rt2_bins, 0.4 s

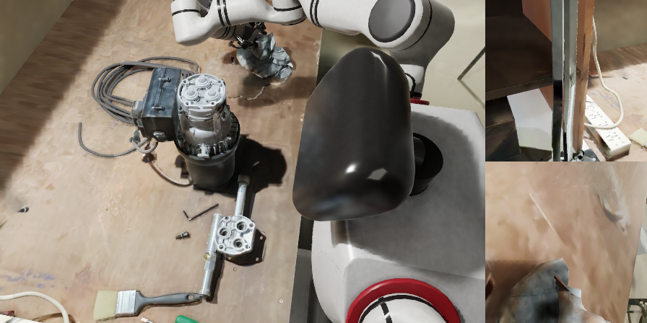R 255 -596 95, -37 -71 -60, -50 -39 77, 18. L 236 417 264, 75 -33 -57, -40 -92 0, 63. Camera 142 238 736, 10 -53 -84, -98 -19 0

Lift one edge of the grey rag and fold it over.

0 134 133 118 117 142 128 240 128 128 128 128 128 128 0
